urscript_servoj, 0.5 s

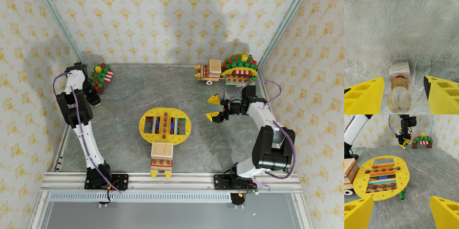R joints -8 87 57 -44 -75 -72, 298 -180 198, 19 95 -26, 98 -20 -2, 74. L joints 21 139 121 -71 0 -109, 451 446 37, 1 0 -100, 80 60 1, 52. Camera -165 3 954, 49 -1 -87, 0 -100 1
servoj([-0.1313, 1.5116, 0.9941, -0.7675, -1.3003, -1.2618]) # right
rq_move(53) # right
servoj([0.3643, 2.4257, 2.1093, -1.2471, 0.0024, -1.9051]) # left
rq_move(111) # left

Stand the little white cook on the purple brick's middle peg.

rq_move(55) # right
servoj([0.3620, 2.4412, 2.0836, -1.2341, 0.0046, -1.8986]) # left
rq_move(112) # left
